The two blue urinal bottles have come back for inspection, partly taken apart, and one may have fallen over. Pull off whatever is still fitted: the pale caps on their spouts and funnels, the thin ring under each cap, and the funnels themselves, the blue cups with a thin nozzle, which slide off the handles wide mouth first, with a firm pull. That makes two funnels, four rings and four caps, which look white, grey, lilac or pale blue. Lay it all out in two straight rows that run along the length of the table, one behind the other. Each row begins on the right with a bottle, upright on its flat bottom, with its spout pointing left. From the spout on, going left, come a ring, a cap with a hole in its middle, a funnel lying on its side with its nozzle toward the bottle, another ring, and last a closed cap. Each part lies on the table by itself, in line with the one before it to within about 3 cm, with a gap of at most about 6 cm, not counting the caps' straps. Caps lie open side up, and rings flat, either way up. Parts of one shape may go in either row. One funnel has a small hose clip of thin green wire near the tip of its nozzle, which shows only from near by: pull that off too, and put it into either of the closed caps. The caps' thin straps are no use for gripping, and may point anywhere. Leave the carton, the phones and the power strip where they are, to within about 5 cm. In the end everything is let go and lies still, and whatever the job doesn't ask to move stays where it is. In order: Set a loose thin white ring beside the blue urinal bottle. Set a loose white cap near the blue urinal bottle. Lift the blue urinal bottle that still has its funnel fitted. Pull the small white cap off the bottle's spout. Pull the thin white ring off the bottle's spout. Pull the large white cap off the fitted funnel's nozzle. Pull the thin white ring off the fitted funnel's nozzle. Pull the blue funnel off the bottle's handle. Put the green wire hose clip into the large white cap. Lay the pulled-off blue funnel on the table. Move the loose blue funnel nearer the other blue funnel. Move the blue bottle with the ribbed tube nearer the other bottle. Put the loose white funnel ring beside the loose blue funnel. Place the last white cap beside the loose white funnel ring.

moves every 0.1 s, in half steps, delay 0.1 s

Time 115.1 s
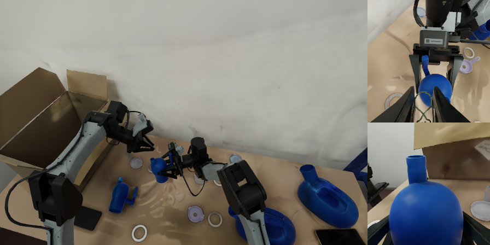C546 R471681357402505480481521596066 L467661369573568507529478407022

L416618542467440558490
L407634537469436558490
L401644528475432558490
L397646530481432557490
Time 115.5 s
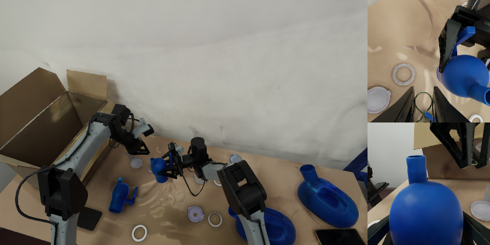C546 R471681357402505480481521596066 L459677371553584508554473420022

L397622538496436554490
L398590552510440551490
L409554563518450546490
L418528568523460538490
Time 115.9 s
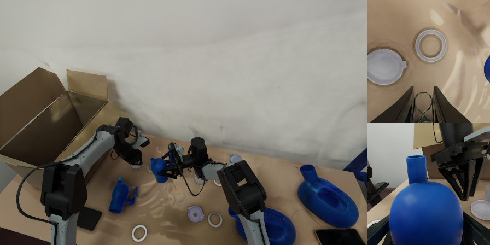C546 R471681357402505480481521596066 L446697371528596510579483441022

L441508558522472528490
L457504539515482519490
L470506524509488513490
L477506516505492510490
